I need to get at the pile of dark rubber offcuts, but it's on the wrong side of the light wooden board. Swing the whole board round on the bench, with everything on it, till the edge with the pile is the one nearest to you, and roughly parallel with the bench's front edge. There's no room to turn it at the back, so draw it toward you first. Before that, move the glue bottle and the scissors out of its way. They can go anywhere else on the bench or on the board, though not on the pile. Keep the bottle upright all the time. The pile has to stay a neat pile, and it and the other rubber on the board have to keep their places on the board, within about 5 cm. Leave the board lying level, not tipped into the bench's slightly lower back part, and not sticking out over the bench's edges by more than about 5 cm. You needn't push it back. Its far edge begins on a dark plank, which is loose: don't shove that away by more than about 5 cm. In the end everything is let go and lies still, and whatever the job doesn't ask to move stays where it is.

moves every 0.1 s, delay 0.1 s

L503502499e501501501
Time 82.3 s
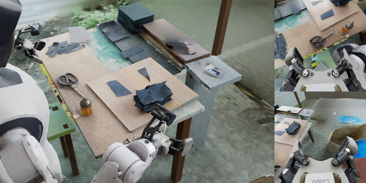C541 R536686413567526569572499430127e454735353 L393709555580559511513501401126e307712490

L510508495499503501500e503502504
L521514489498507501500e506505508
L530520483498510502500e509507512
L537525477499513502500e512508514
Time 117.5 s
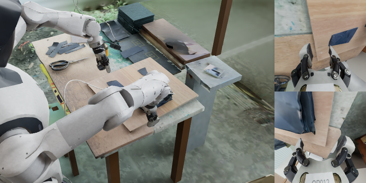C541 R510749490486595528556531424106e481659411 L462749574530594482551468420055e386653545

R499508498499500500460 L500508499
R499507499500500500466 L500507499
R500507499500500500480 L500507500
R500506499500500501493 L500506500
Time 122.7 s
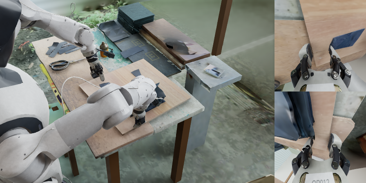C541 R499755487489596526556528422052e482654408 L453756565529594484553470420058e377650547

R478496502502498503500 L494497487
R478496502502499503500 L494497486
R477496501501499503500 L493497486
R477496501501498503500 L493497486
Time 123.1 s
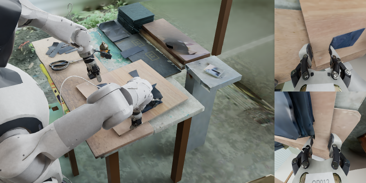C541 R495755485489596526556528422052e482651406 L449756563529594484553470420058e373649548

R477496501502498503500 L493497486
R477497501502498503500 L493497486
R477497501502498503500 L493497486
R477497501501499503500 L493497487
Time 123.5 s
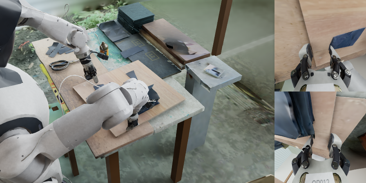C541 R491755483489596526556528422052e482649404 L445756561529594484553470420058e369648548

R477497501501499503500 L493497486
R477496501502498503500 L493497486
R477496501502498503500 L493497486
R477497501501498503500 L493497486
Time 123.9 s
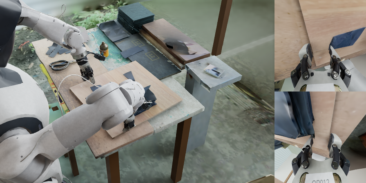C541 R487755481489596526556528422052e482648403 L441756559529594484553470420058e365647549

R478497501501498503500 L494497487
R481496502502498503500 L497498488
R481496503502499503500 L498498488
R481496503502499503500 L497497488
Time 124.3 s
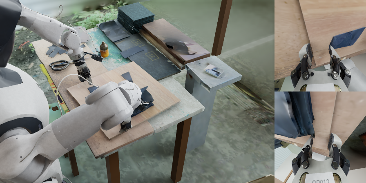C541 R484755480489596526556528422052e482646401 L438756558529594484553470420058e361647549

R481496503501498503500 L496497487
R483496504501498503500 L499497489
R484496504502498503500 L500497489
R483496504502498503500 L499497489
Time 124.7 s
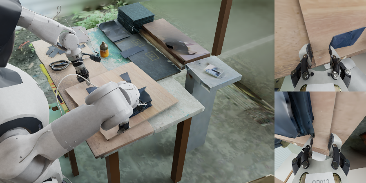C541 R482755479488596526556528422052e482646401 L436756557529594484553470420058e359647549

R483496504502499503500 L498497489
R484496504502499502500 L499497489
R484496504502498502500 L500497489
R484496504502498503500 L500497489
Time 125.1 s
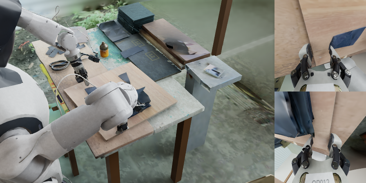C541 R480755478489596526556528422052e482645400 L434756556529594484553470420058e357647549

R484497504501498503500 L499497489
R484496504501499503500 L499497489
R483496504502499503500 L499497489
R483496504502498503500 L499497489
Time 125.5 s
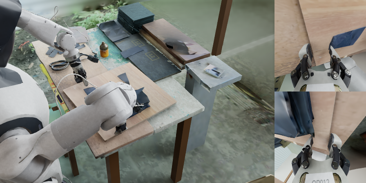C541 R479755477489596526555528422052e482645400 L433756555529594484553470420058e356647548

R485496504502498503500 L500497489
R485496505502498503500 L500497489
R484496504502498503500 L499497489
R484496504502498503500 L499497489
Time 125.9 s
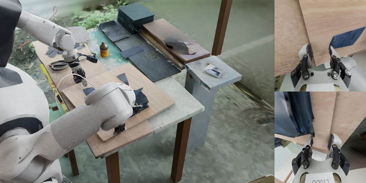C541 R477755477488596526556528422052e482644399 L432756555529594484553470420058e354647548

R486496505502499503500 L501498489
R487496506502499503500 L502498490
R488496506502498502500 L502497490
R488496506501498502500 L502497490
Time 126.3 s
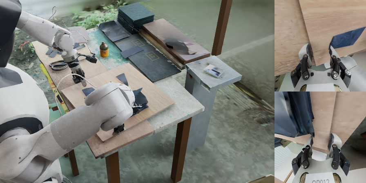C541 R477755476488596526556528422052e482644399 L431756554529594484553470420058e353647548

R488496506501498503500 L502498490
R488496506502498503500 L503498491
R489496507502499503500 L503497491
R489496507502499502500 L503497491
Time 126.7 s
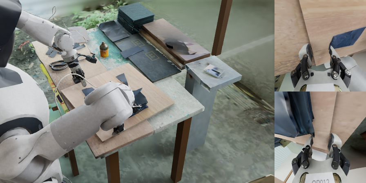C541 R476755476488596526556528422052e482644399 L431756554529594484553470420058e353647548

R489496507502499502500 L503497491
R489496507502498502500 L503497491
R489496507502498503500 L503497491
R489496507502498503500 L503497491
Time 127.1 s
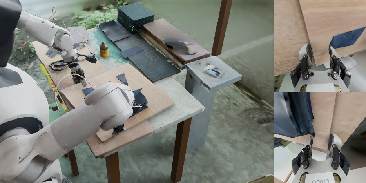C541 R476755476488596526555528421052e482644399 L431756554529594484553470420058e353647548

R489496507502498502500 L503497491
R489496507502498502500 L503497491
R489496507502498502500 L503497491
R487497506502499502500 L502497491
R486497506502499502500 L502497492498502499500
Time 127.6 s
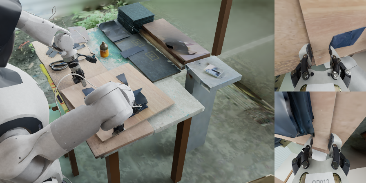C541 R476755476488596526555528421052e482644399 L431756554529594484553470420058e353647548

R483497505502499503500 L501497492498503499500
R480497504502500503500 L500497493498504499500
R476497503502501503500 L499497493498504499500
R473497503502501504500 L499497494498504499500
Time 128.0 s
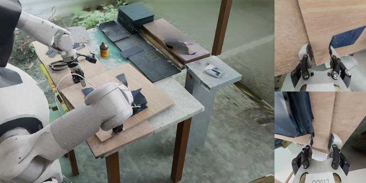C541 R475755476490596526554527420052e482644399 L430756554529594484551470419058e353647548

R472497503502501504500 L499497494498505499500
R473497503502501503500 L499497494498505499500
R472497502502500503500 L499497494498504499500
R472497502502500504507 L499497493498504499500
